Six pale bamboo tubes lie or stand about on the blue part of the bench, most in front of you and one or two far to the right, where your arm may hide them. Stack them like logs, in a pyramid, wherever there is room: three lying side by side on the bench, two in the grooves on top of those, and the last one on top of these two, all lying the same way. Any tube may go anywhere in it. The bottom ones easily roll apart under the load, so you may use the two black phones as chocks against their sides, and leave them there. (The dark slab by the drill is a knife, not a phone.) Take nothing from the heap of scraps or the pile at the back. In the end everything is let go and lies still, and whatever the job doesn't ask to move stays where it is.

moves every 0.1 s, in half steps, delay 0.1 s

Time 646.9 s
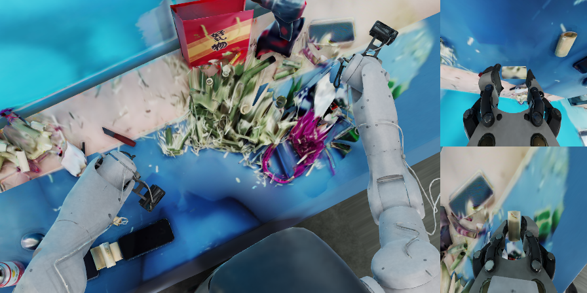C575 R612800391533579551584500445026e602752281 L430806303488599508442499419048e424690242

R440482458499482502490 L483494435498466495490e468478464
R440482458500482500490 L478496436498464495490e472474465
R440484458501480498490 L476494435499464497490
R441486456501480498490e496520461 L474494436499464497490
R441490456499480497490e490520463 L479494434498464495490
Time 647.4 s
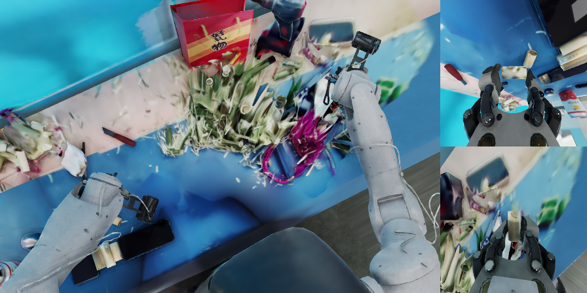C575 R597794381524579556592501460026e603757271 L426805287491600502471500404048e415687231

R436492456499482502490 L479492438501464494490e475476458
R436494456500482500490 L479494438501464494490e477474457
R437494455501480498490 L473494433499464497490
R437498455498480499490 L475494434500464496490
R439500455498480499490 L477494433500464496490
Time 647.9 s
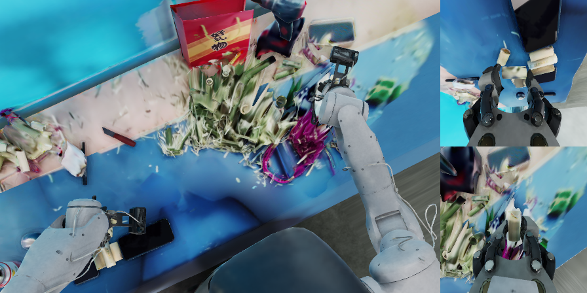C575 R582792371515579559597501475026e603761263 L421804271496600500504500400048e408684218

R438500457500480500490e492512468 L476496435500462496490
R437502455500480500490e492512468 L477496433500462496490
R435504454500480500490 L479510445502468496490
R435504454498480499490 L484526453502474496490
R437502455498480499490 L491520472501486498490
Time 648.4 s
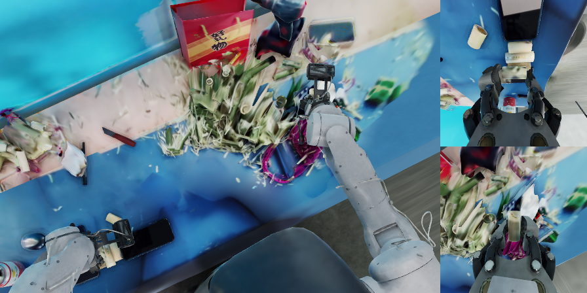C575 R567792360504579561600501492026e602763257 L416804257500600500534500406048e403683204

R436502456500480500490 L498508486
R437502455501480498490
R437502455501480498490
R435502454500480500490
R437502455498480499490
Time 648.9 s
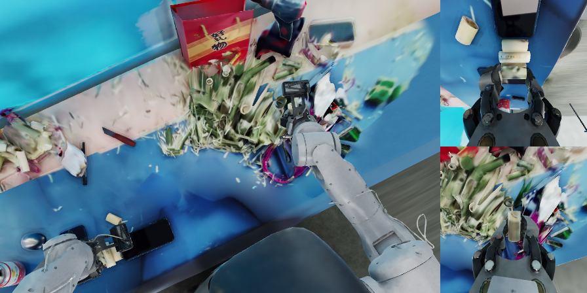C575 R551792350494579561600500509026e602764253 L416806254501600500538500407048e403684202

R437502455498480499490
R436502456500480500490
R437502455500480500490
R437500455500480500490e502500501
R437500455500480500490e499500502
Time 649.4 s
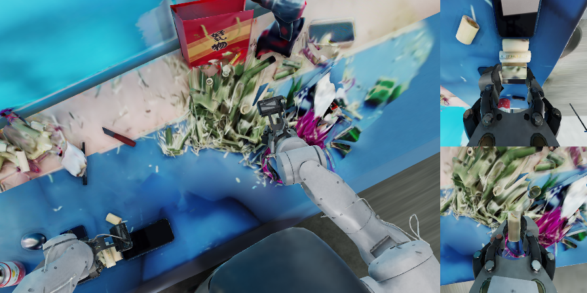C575 R536792340484579559597500526026e600765251 L415806254501600500538500407048e403684202

R438500457500478500490
R438502457500480500490
R436502456500480500490
R434504456500480500490
R435506458500480500490
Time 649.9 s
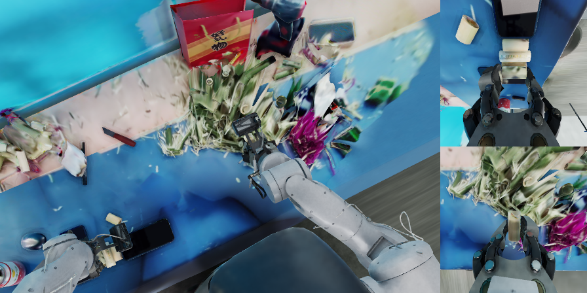C575 R521792329474579555591500542026e598765251 L415806254500600500538500407048e403684202

R437510459500480500490
R438512457502480501490
R438516457500482500490
R439518455500482500490
R439520460500480500490
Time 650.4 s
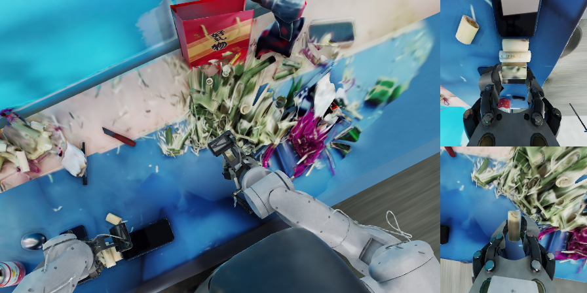C575 R505795319465579550582501557026e594766251 L415806254500600500538500407048e403684202

R442524459501480498490
R442528459500482500490
R442528459500482500490
R466518474498490499490
R470516478498492499490
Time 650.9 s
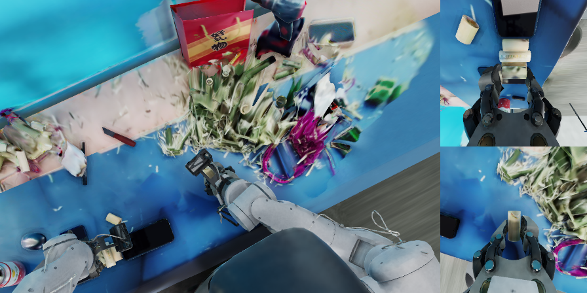C575 R492801310458579544572500569026e588767251 L415806254500600500538500407048e403684202

R467518476500490500490
R464520473500488500490
R478512481500492500490
R485512489
R489516491500496500490
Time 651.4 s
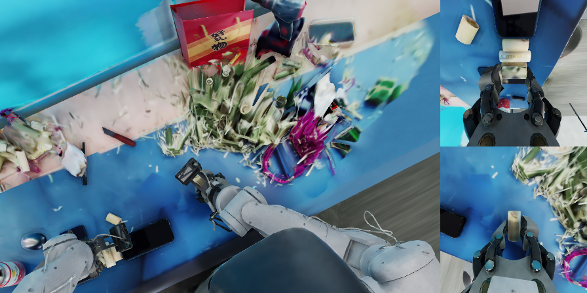C575 R485805305455579541568500574026e585767250 L415806254500600500538500407048e403684202

R489518491
R491514491
R491512491500496500490
R492512492
R494512493
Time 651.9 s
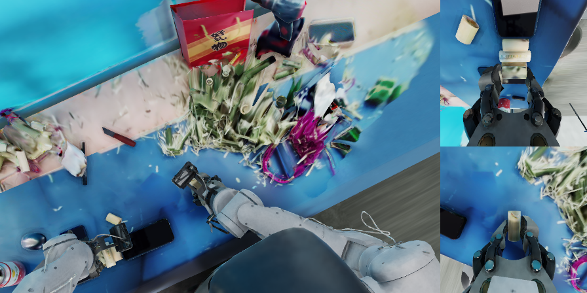C575 R483808304453579540566500575026e584767250 L415806254500600500538500407048e403684202

R494512493498498499490
R496508494
R499504497
hold
hold
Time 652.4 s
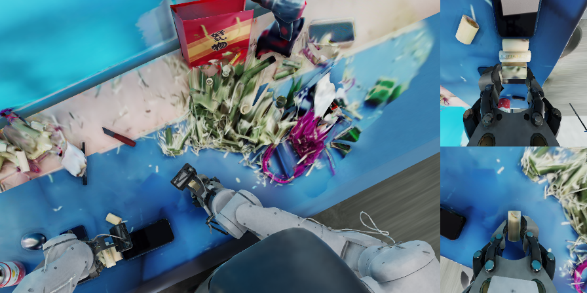C575 R482810303453579539565501576026e584767250 L415806254500600500538500407048e403685202

R498508499 L502510501
R496518498501498498490 L503520503
R497518497 L504522502
R499514497 L502518501
R499508497500498500514 L502510501500500500514
R501504498500498500509 L502504501498500499511
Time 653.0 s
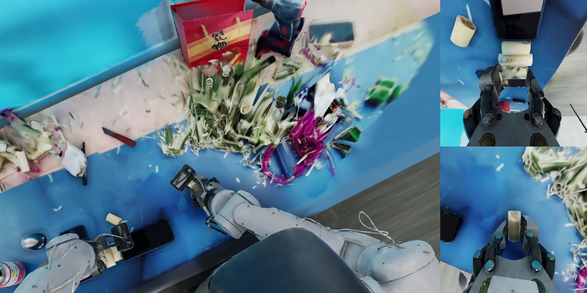C575 R481813303453579539564500577026e583767250 L415810254500600500538500407049e403686204

R501502498500500500506 L502500501498500499508
hold
hold
hold
R503478499 L502476501
R503452499 L502450501
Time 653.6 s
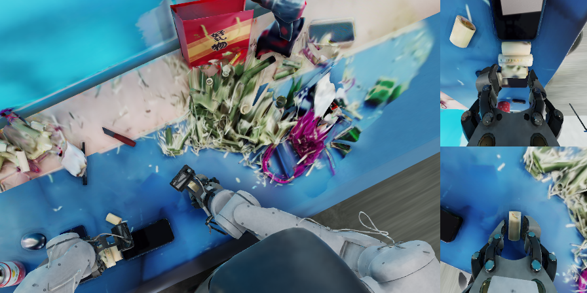C575 R481813303453580539564500577034e583767250 L416809254500600499538499407058e403686204

R498434504 L499436502
R499432506 L499436502
R500458504 L499462502e497494468
R498482504 L499488502e497504483
hold
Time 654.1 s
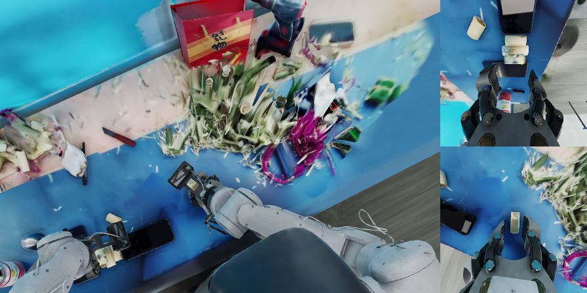C575 R481801303453579539564500577034e583767252 L415797254500600499538499407058e403681198

hold
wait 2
R524482511502502501506 L506510520500484500505
R546466520503502503506 L513520541500466500505
R558458526503502503510 L514524552500462500507
R561460525502502501507 L513524550500462500505
